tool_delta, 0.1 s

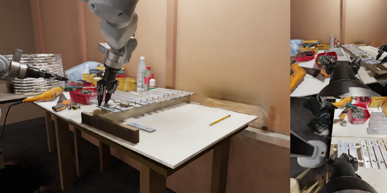R -182 243 911, -32 90 29, 68 0 73, 29. L -400 164 1107, 78 27 57, 59 1 -81, 102. Camera 334, 0 23 97, 100 0 0

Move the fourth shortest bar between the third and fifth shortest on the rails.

R504547492499500500486
